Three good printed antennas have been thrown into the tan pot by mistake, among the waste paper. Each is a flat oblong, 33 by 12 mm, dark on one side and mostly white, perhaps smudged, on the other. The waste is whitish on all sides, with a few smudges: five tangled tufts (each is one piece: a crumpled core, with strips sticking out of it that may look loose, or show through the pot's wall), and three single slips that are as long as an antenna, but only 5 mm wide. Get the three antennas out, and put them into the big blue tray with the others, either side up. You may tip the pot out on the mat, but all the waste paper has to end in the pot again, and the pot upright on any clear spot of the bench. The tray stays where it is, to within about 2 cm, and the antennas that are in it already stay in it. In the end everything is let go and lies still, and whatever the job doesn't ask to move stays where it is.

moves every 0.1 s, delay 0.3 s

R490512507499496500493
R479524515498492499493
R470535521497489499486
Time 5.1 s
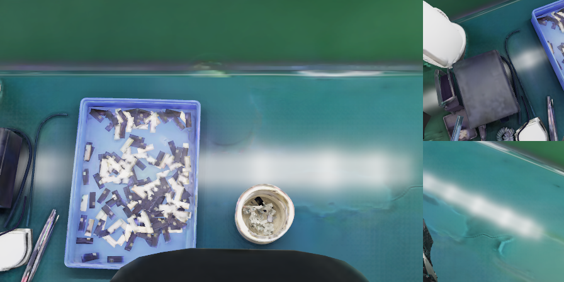C575 R611676296470557577592497539121e613679183 L390674296532557575593498462121e390679185

R466539524497488500489e513490516
R463541524496487499484e515487521
R463542522495486498489
R458538518495484494483
R456536513495483490488
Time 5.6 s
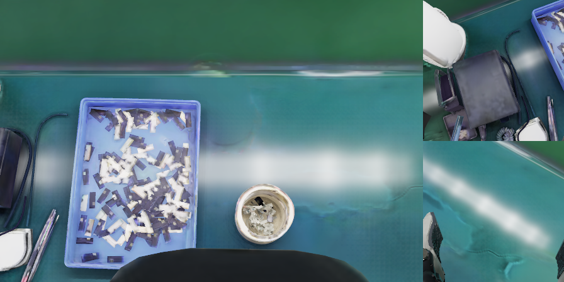C575 R599690306459560569585497553103e617676189 L390674296532557575593498462121e390679185

R454527505495482486485
R456521498495482484491
R458512493497483483489
R460508491498484482493
R460503488498484482491
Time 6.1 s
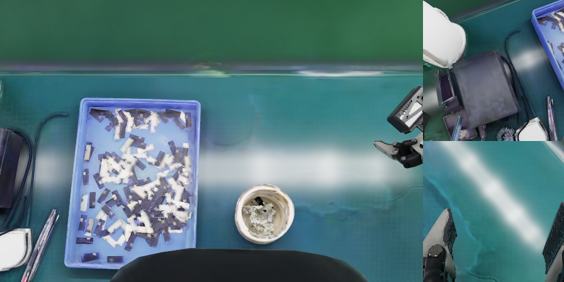C575 R577708312453573549565491575079e624670204 L390674296532557575593498462121e390679185

R460500486498484482494
R461498486499484481492
R461498485499484482495e484505540
R461498484498484482492e493480548
R465498484498485481495
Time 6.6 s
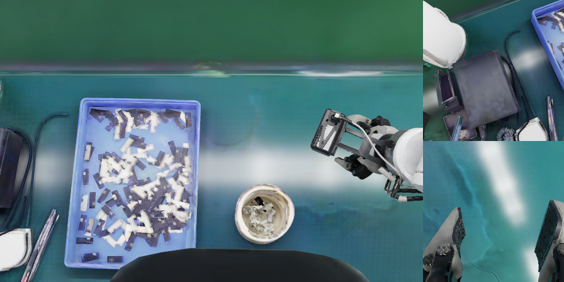C575 R559713305470590532536479591065e620671221 L390674296532557575593498462121e390679185

R467498485499484480492
R468498486499484479495
R469498486500484478492e460428568
R470497488500484477495e445430561
R471497489500484478492
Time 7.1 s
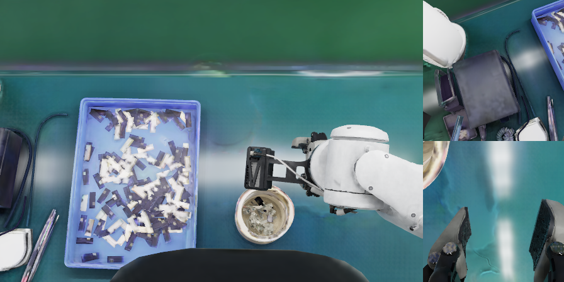C575 R540714295493597522504478598054e612659246 L390674296532557575593498462121e390679185

R470498489500484479495
R468499487499484479492e415452526
R468499487499485479495e409457514
R469499489500486481493
R470500490500486482495
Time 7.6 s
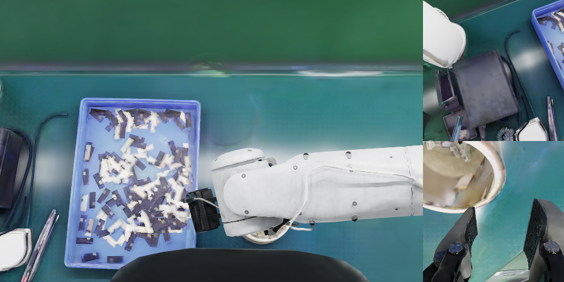C575 R523715286523595520470488595043e583631272 L390674296532557575593498462121e390679185

R483500495500492490500e451484492
R495498501501498497500e482490495
R502498504
hold
hold
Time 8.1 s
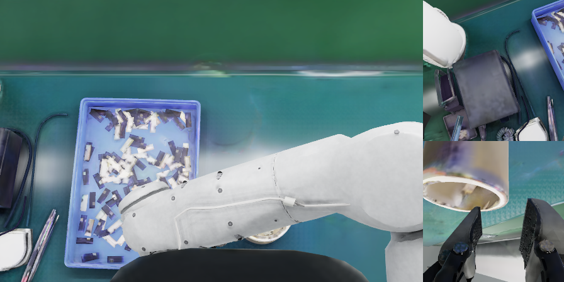C575 R510715280543587524450501586035e549619274 L390674296532557575593498462121e390679185

hold
R509505505504500493500
R518510509508500487500
R520515509508500486500e465499490
R521515510508500486500e465502489
R515515510506500490500
R509517505503500495500
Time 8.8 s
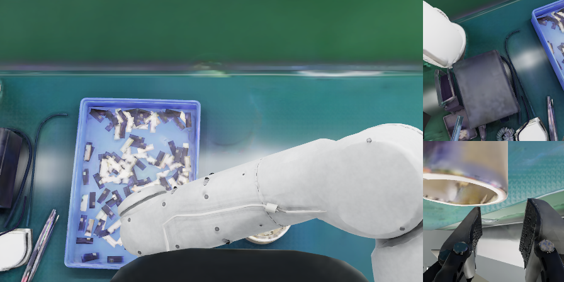C575 R515717283553580530450500587035e542619272 L390674296532557575593498462121e390679185

R505517502e488506496
R504517500e489504496
R502508501500500500466
R501503500500500500466
R500503501500500500479
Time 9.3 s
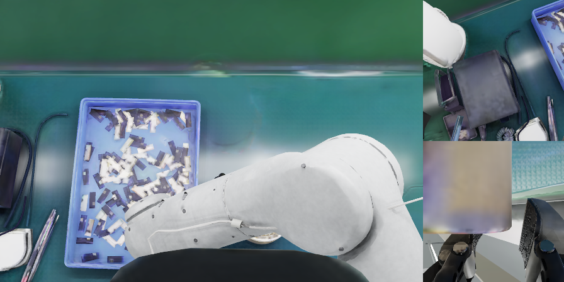C575 R521726286561571535450500587035e532621269 L390674296532557575593498462121e390679185

R500503500500500500490
R500503500500500501490
R500503500500500501490
R500503500
R500503500
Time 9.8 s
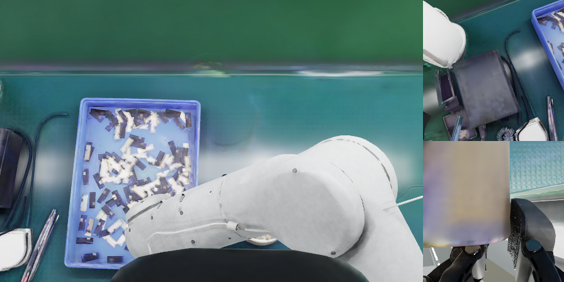C575 R521726286562570535450500587011e531621269 L390674296532557575593498462121e390679185

R500503500
R500503500
R500503500
R500503500
R500503500
R500503500
R501489501499501504490
R502475503498503506490
R505474508495507513490
R506483510493511519490
R508488512493513521490e550471501
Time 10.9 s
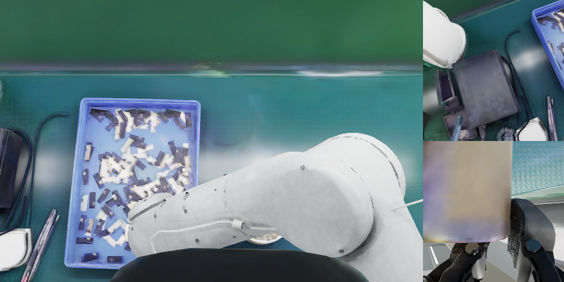C575 R522724286560572534451500587011e534619269 L390674296532557575593498462121e390679185

R507491511493512522490e550476498
R510491513495511521490
R510494512495511521490
R509497510496511522490
R509499511497511523490
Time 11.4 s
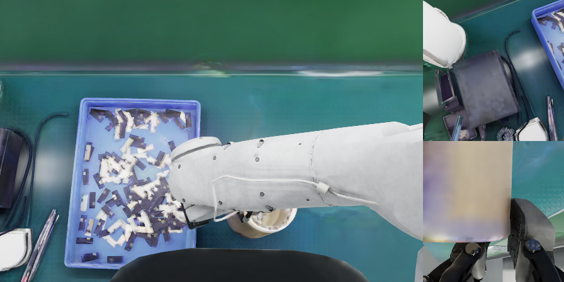C575 R524717291535592514468497595011e558606270 L390674296532557575593498462121e390679185

R509501510498510523490e563516488
R509502510499510523490e562522484
R507505508499509524490
R507505508500509523490
R508507508501510523490
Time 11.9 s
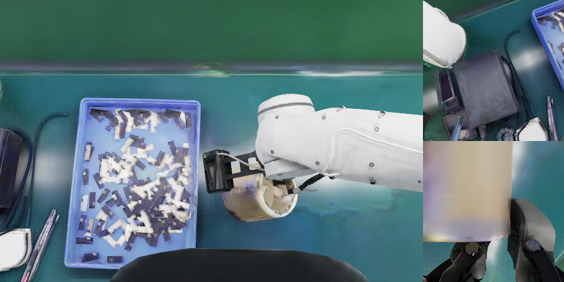C575 R528716297497600507488493599011e587608265 L390674296532557575593498462121e390679185

R508508508502509523490
R509509508502509523490e539535471
R509509508501509523490e534536471
R508509509501510524490
R508509510502510524490
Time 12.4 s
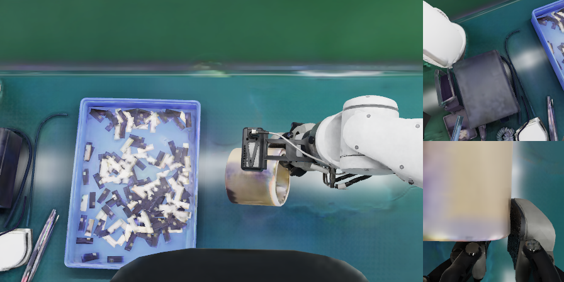C575 R531718302457589513507488599011e611621254 L390674296532557575593498462121e390679185

R510510509502509523490
R511510510502509522490
R510510510502509522490
R510510510502509522490
R509510511502508521490e497528499
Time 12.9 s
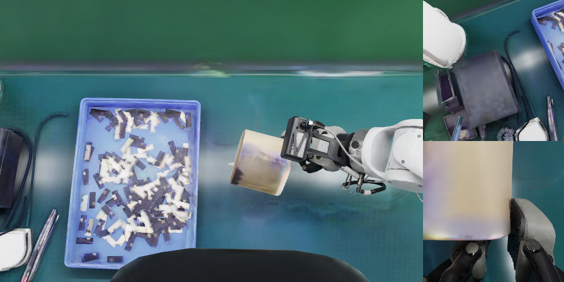C575 R534722308426562526526491596011e621635243 L390674296532557575593498462121e390679185

R507509513503506519490e494530503
R504507514504505517490
R503506515505504515490
R502504517505503514490
R501503518505503513490
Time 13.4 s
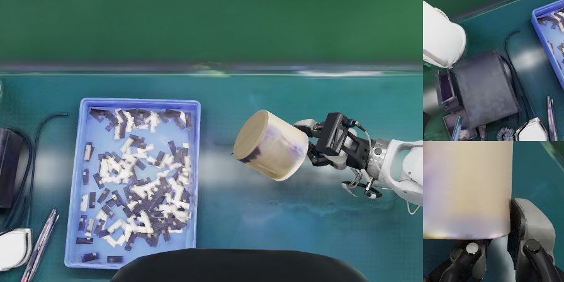C575 R538724315413528539541498591011e620648243 L390674296532557575593498462121e390679185

R500502518506503512490
R500502518506503512490
R501499518505502511490
R501497517504501509490
R501493516504501507490
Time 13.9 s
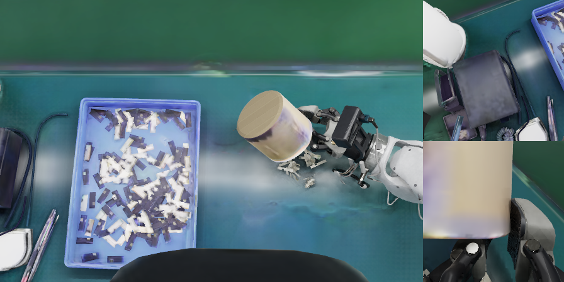C575 R538724323411504545545499589011e613658249 L390674296532557575593498462121e390679185

R500492514503501506490
R500491514503500506490
R500491514503500505490
R499496508502500503490e493510499
R500499502e500507496
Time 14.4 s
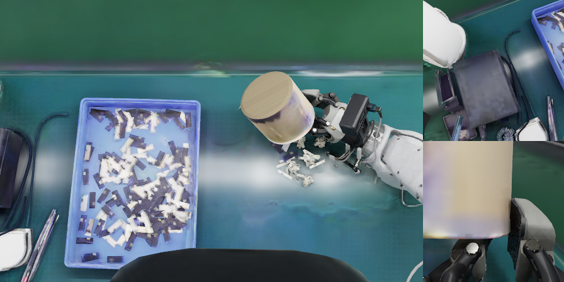C575 R539721332413485546547500588011e603667253 L390674296532557575593498462121e390679185

hold
hold
hold
hold
hold
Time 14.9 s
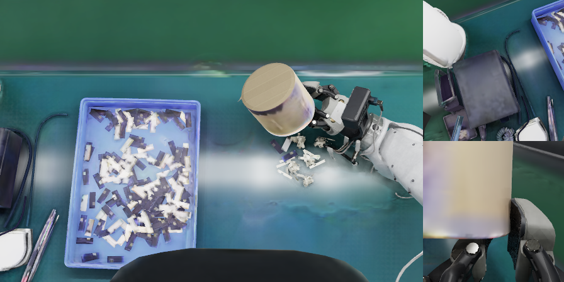C575 R538719335413481546547500588011e600670254 L390674296532557575593498462121e390679185

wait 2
R502499498496498491490
R505497496493496482490
R509488497493496479490
R507487496492495479490
R506487495492495480490
R506487496493495479490
R507488495493494478490
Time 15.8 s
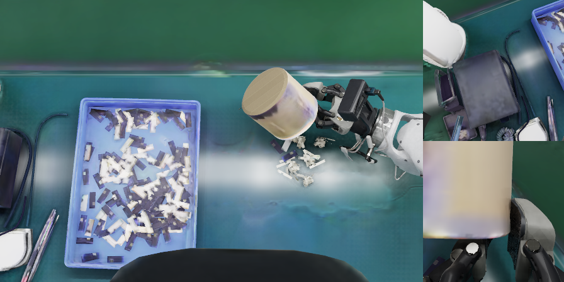C575 R541720332410510542542499591011e610658251 L390674296532557575593498462121e390679185

R507488495493494479490e510478492
R509489495494495479490e508481493
R510488494495495479490
R512488492496495478490
R514490490496495477490
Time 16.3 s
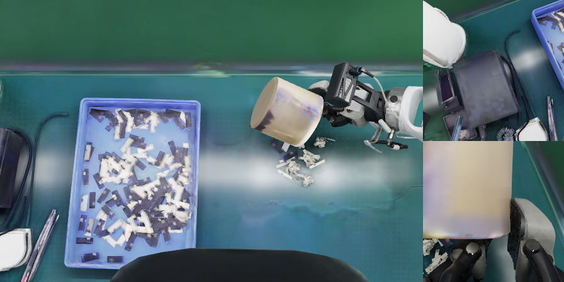C575 R546718329419551528532499595011e618643248 L390674296532557575593498462121e390679185

R515492488496494477490
R515492488497493477490
R517492487497494477490
R519493485497494477490
R520494485498493477490e496488503
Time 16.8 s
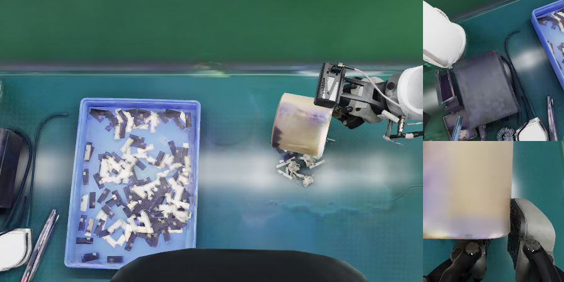C575 R554715323446583515522497597011e619633247 L390674296532557575593498462121e390679185

R520494485498493476490e495490505
R518494485498494477490
R518494485498494477490
R520496484497494476490
R520497484498493476490
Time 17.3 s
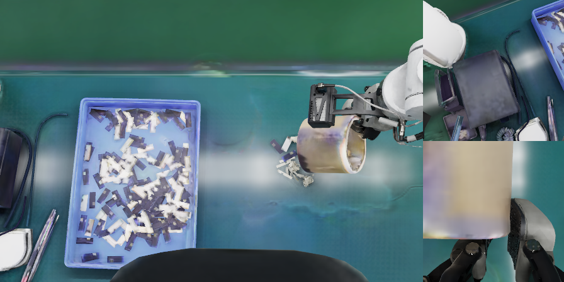C575 R566713315486599506510495599011e616625250 L390674296532557575593498462121e390679185

R520500485498493476490
R520502485498493476490
R519505485500493476490
R520508485501493476490e474488517
R519515483500493476490e468491521
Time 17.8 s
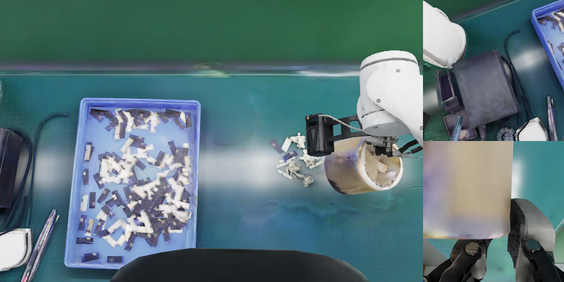C575 R577712307528596503498498600011e609619255 L390674296532557575593498462121e390679185

R521516486501492475490
R515521488501494482490
R509525490500496488490
R505521494499498494490e474503514
R502517497e475496511
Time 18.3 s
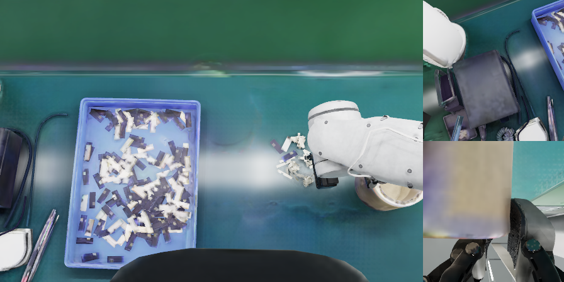C575 R587718301564576510486498599011e596617265 L390674296532557575593498462121e390679185

R503505502
R503500502
R502499501501500499520
R502499501501500499520
R502499500500500499516
